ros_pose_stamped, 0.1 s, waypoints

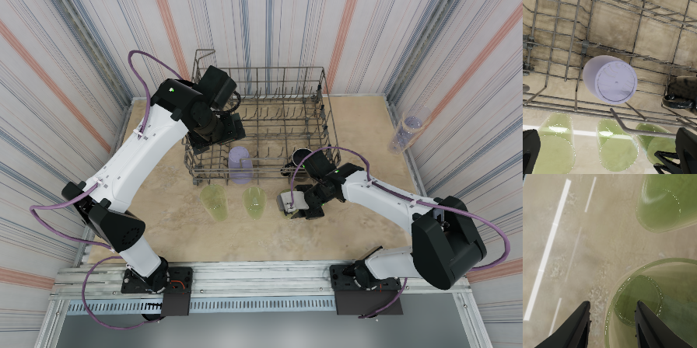R 184 -100 82, -6 51 -86, 96 25 8, 31. L 317 97 276, 35 -14 -93, 22 -95 22, 90. Camera -112 -5 845, 49 0 -87, -1 -100 -1
right_pose: {position: {x: 0.1840, y: -0.1003, z: 0.0819}, orientation: {x: -0.580, y: -0.770, z: -0.190, w: 0.184}}
right_gripper: {position: 0.0308}
left_pose: {position: {x: 0.3173, y: 0.0966, z: 0.2762}, orientation: {x: 0.973, y: 0.132, z: 0.167, w: 0.093}}
left_gripper: {position: 0.0900}

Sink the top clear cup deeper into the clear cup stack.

right_pose: {position: {x: 0.1838, y: -0.1096, z: 0.1126}, orientation: {x: -0.580, y: -0.772, z: -0.184, w: 0.185}}
right_gripper: {position: 0.0314}
left_pose: {position: {x: 0.3176, y: 0.0964, z: 0.2764}, orientation: {x: 0.973, y: 0.130, z: 0.165, w: 0.092}}
left_gripper: {position: 0.0910}
